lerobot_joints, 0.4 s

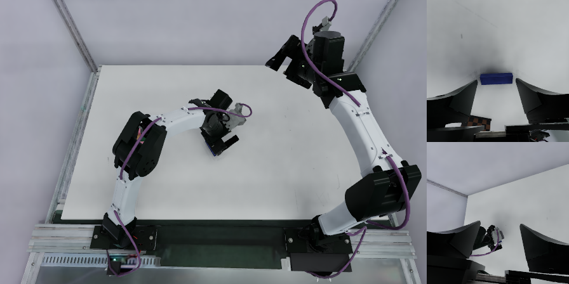R joints 12 89 91 -29 -6 34, 444 -175 327, 84 28 -46, 0 -85 -53, 92. L joints -38 122 90 -38 7 21, 348 26 29, 17 -29 -94, -86 -50 0, 91. Camera -157 15 945, 49 1 -87, 2 -100 -1
{"right_j1.pos": 12.4, "right_j2.pos": 88.5, "right_j3.pos": 91.1, "right_j4.pos": -29.0, "right_j5.pos": -5.5, "right_j6.pos": 33.6, "right_grip.pos": 100, "left_j1.pos": -38.1, "left_j2.pos": 122.1, "left_j3.pos": 89.7, "left_j4.pos": -38.3, "left_j5.pos": 6.6, "left_j6.pos": 20.8, "left_grip.pos": 99}

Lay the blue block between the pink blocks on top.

{"right_j1.pos": 12.4, "right_j2.pos": 88.5, "right_j3.pos": 91.1, "right_j4.pos": -29.0, "right_j5.pos": -5.5, "right_j6.pos": 33.6, "right_grip.pos": 100, "left_j1.pos": -38.1, "left_j2.pos": 122.9, "left_j3.pos": 89.7, "left_j4.pos": -38.1, "left_j5.pos": 6.4, "left_j6.pos": 20.9, "left_grip.pos": 100}
